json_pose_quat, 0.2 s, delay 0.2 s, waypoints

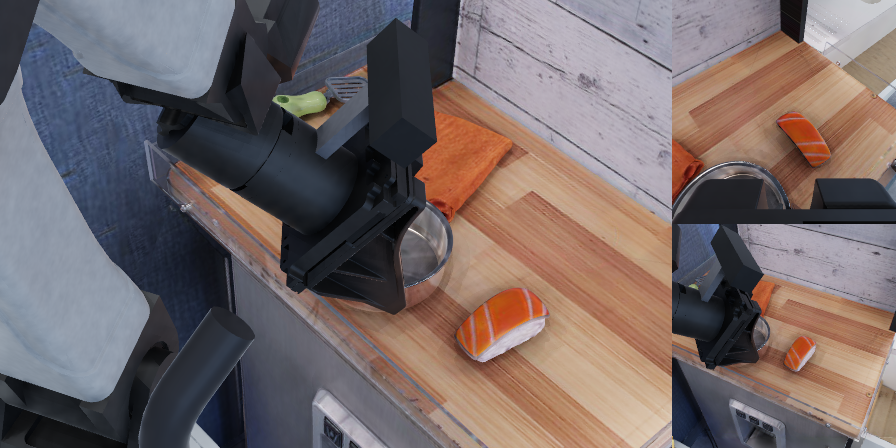R 229 22 20, 58 -49 -65, -64 -77 1, 6. Camera -107 -329 571, 45 54 -71, 77 -64 0
{"arm": {"position": [0.229, 0.022, 0.020], "rotation": [0.147, 0.855, -0.308, 0.391], "gripper": 0.006}}

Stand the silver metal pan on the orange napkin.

{"arm": {"position": [0.272, 0.041, 0.057], "rotation": [0.078, 0.896, -0.154, 0.408], "gripper": 0.000}}
